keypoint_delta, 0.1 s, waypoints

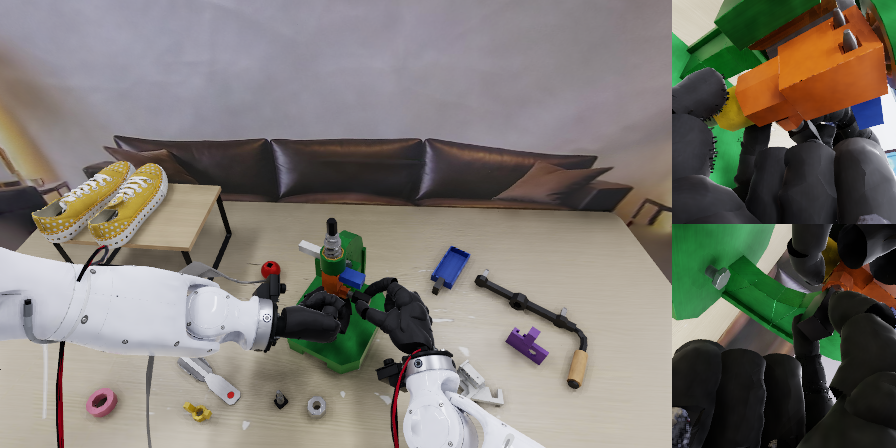R 45 545 381, -89 -3 46, -44 -26 -86, 15, tips -37 -136 193, -18 -151 190, -42 -128 96, -29 -131 86, -8 -124 83. L -8 572 405, 27 43 86, 95 0 -30, 24, tips -14 136 199, -9 163 184, -28 134 93, -16 135 89, 2 128 78. Camera 686, -1 69 73, 100 1 0

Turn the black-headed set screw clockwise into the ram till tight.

R497501500493501485508500513t500500500r500500500 L499501500478499507525499493t500501500i500500500r500500500
